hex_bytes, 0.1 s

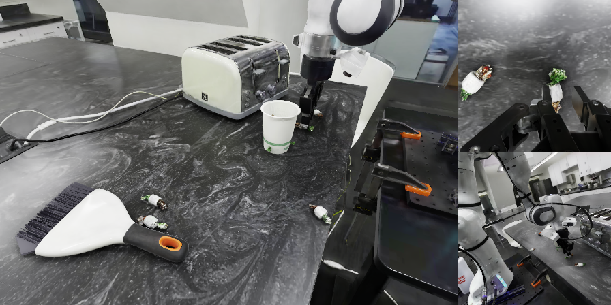R 212 346 633, 1 100 -1, -49 -1 -87, 29. Camera 385, 0 59 81, 100 0 0

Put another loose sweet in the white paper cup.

800800800800800800A9F
